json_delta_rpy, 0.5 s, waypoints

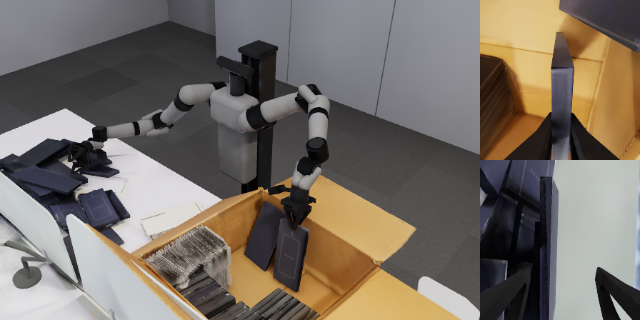R 628 -342 114, 86 51 -7, 6 4 100, 58. L 390 592 217, 25 10 -96, -97 2 -25, 14. Base. Camera 1355 1271 1263, -60 -57 -56, -69 73 0

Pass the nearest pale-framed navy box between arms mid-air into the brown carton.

{"right": {"position": {"x": 34.5, "y": 23.4, "z": -4.5}, "rotation": {"roll": -0.1, "pitch": 0.5, "yaw": -0.9}, "grip": 0.67}, "left": {"position": {"x": 1.1, "y": -1.1, "z": -1.1}, "rotation": {"roll": -0.6, "pitch": -0.5, "yaw": 0.1}, "grip": 0.33}, "base": {"forward": 0.0, "left": 0.0, "turn_left": -0.1}}
